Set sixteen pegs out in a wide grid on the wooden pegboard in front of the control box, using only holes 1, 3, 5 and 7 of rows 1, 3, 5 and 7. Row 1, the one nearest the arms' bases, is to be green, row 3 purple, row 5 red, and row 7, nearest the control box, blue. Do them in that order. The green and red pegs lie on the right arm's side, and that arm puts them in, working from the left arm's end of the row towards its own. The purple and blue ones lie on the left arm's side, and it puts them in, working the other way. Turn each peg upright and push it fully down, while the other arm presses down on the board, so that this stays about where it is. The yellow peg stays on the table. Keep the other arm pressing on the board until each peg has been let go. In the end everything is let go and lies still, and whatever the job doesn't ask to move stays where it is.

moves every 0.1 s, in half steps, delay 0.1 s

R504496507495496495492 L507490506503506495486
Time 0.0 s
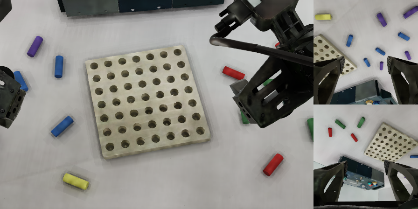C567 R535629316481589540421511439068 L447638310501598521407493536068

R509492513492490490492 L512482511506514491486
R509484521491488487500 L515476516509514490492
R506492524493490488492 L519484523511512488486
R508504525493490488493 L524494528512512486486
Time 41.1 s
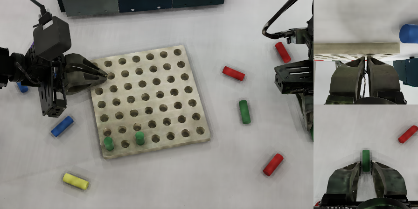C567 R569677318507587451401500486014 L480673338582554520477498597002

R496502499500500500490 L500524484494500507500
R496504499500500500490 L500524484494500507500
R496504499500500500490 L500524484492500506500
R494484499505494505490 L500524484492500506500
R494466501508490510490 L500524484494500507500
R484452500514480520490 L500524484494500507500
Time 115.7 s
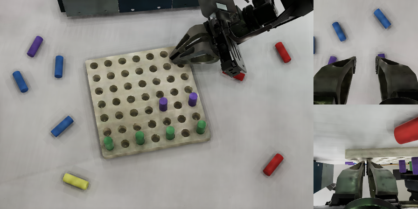C567 R509672347418554482520498402002 L425667350512591461401511495030

R500528490500498492500 L475498517501492506500
R500528490500498492500 L477496517501492506500
R500528490500498492500 L478496515501492506500
R500528490500498492500 L478496515501492506500
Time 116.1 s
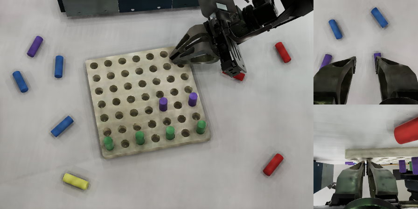C567 R509672347418554482520498402002 L423668351512590459401509492030

R500528490500498492500 L478498515501492506500
R500528490500498492500 L477498517502492507500
R500528490500498492500 L478498515502492507500
R500528490500498492500 L478498515501492506500
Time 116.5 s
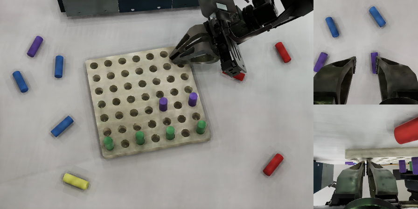C567 R509672347418554482520498402002 L422669351511590457401507489030

R500528490500498492500 L478498515501494506500
R500528490500498492500 L480496516501494504500
R500528490500498492500 L482494514503494505500
R500528490500498492500 L485492513505494503500
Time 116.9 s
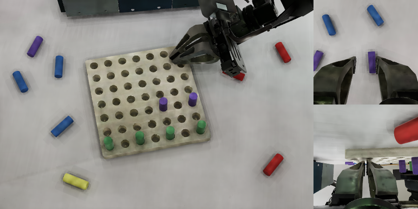C567 R509672347418554482520498402002 L420670352510589455401505487030

R500528490500498492500 L485490513505496503500
R500528490500498492500 L487492511505496503500
R500528490500498492500 L486490513505496503500
R500528490500498492500 L489492512505496503500
